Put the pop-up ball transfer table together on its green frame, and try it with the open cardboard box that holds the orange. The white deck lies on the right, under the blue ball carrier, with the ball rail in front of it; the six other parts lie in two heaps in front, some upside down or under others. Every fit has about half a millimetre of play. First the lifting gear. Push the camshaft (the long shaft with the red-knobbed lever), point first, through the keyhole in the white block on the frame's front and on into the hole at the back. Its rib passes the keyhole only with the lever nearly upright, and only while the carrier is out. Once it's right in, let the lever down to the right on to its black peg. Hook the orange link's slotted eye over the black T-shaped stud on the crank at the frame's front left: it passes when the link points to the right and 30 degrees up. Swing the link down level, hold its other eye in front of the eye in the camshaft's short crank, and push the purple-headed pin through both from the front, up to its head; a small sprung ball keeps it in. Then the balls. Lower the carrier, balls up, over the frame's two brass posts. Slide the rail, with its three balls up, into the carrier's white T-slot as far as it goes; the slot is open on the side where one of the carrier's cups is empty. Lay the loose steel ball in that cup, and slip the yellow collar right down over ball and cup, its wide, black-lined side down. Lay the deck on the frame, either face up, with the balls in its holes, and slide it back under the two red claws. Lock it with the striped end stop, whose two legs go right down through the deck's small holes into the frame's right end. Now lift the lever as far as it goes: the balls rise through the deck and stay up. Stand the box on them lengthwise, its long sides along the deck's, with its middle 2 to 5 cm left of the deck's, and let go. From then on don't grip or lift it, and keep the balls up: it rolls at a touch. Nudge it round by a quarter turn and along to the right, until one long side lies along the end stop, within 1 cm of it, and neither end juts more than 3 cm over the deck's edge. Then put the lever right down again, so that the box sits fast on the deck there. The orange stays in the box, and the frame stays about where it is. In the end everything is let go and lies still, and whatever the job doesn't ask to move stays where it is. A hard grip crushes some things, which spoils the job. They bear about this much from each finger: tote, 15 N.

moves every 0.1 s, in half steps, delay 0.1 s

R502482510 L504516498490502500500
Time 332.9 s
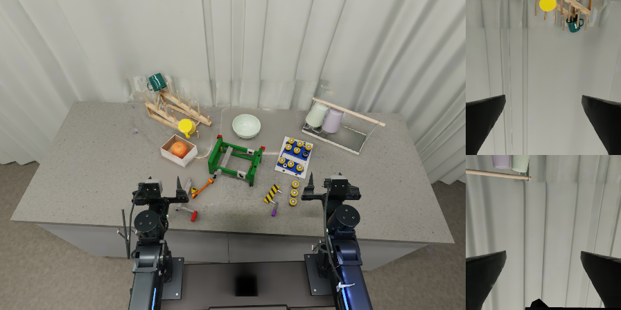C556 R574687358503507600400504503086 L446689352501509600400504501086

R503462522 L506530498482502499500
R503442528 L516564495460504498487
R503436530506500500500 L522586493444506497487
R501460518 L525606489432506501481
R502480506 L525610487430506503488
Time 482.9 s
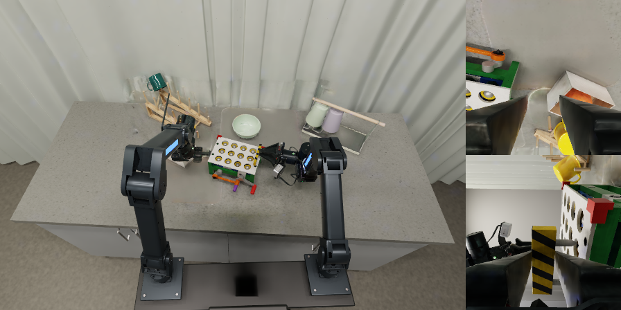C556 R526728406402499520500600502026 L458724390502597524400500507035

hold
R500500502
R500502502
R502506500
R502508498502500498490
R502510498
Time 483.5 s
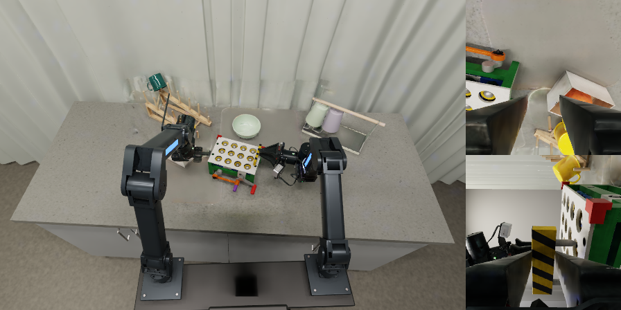C556 R526728406402499520500600501026 L458724390502597524400500507035

R502512500
R504514500
R504516500
R502512500
R502516500
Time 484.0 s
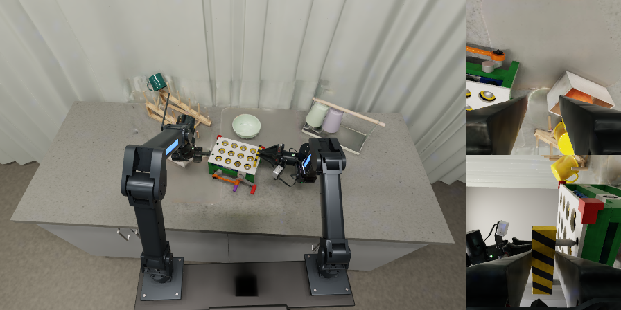C556 R526730406402499519500600503026 L458724390502597524400500507035

R504522502
R504522502
R500500500500500500490
hold
hold
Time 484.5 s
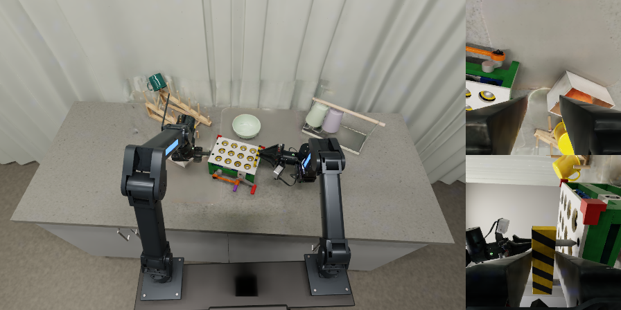C556 R526730406402499518500600504026 L458724390502597524400500507035

R500504500
R500504500
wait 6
R502502500
R502502502
R504500502500502500490
R504500504
R504502504500504500490
R506502504
R506504504
R506506504
R506510504
R506512504
R506518504
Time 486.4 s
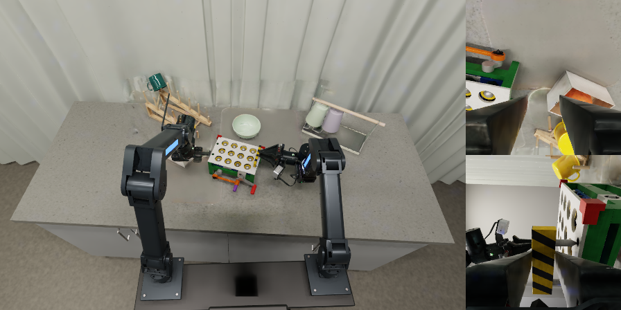C556 R526730406402499518500600504026 L458724390502597524400500507035

R506524506
R506524506498506500490
R500500500500500500490
hold
hold
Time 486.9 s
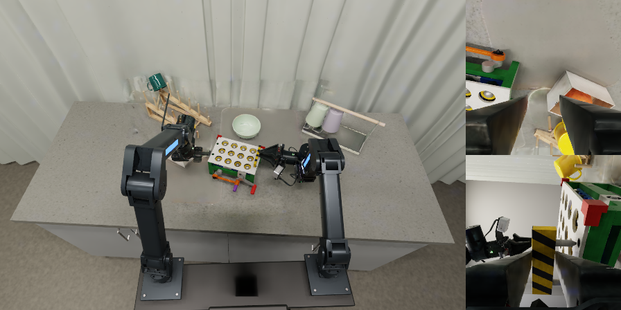C556 R525730406401498517499600505026 L458724390502597524400500507035

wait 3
R500504498
hold
hold
R500502500
R502500500
R502498500498504500490
R504496500
R504494502498504500490
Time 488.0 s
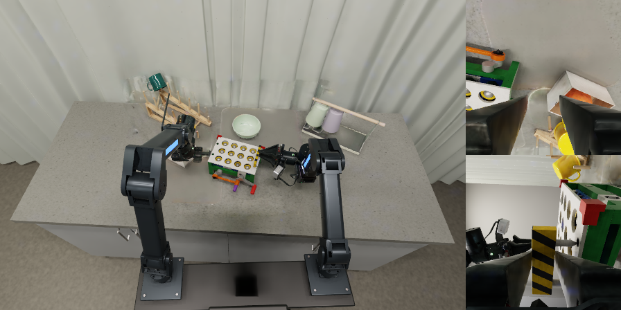C556 R526730406402499518499600504026 L458724390502597524400500507035

R504492502
R504494502
R504496502
R504496502
R504496502
R504496502
R504496502
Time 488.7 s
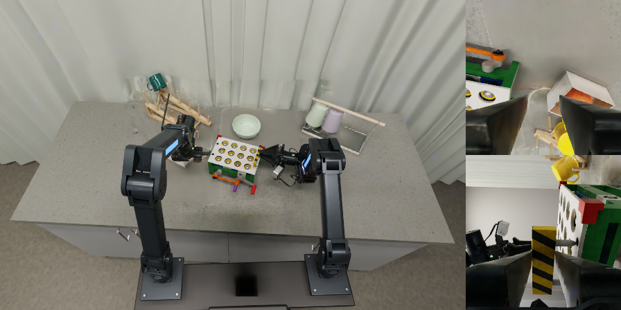C556 R526730406402499520500600503026 L458724390502597524400500507035

R502496502
R500496502
R500496500
hold
hold
